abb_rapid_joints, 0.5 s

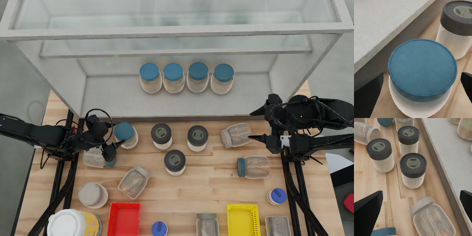R joints -6 35 50 -53 4 3, 32 -250 258, 14 78 -61, 98 -18 0, 79. L joints -10 36 13 -20 -35 -29, 58 239 114, 45 -70 -56, -83 -55 1, 79. Camera -300 -21 1051, 41 3 -91, 1 -100 -2
T_ROB_R: MoveAbsJ [-5.7,35.3,49.5,-52.5,3.6,2.8], vmax, fine, tool0;
T_ROB_R: g_MoveTo 79.0;
T_ROB_L: MoveAbsJ [-9.8,35.6,13.0,-20.2,-34.6,-28.9], vmax, fine, tool0;
T_ROB_L: g_MoveTo 79.4;

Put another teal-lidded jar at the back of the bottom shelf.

T_ROB_R: g_MoveTo 79.8;
T_ROB_L: MoveAbsJ [-1.4,45.8,10.6,-4.1,-28.0,-21.7], vmax, fine, tool0;
T_ROB_L: g_MoveTo 79.8;
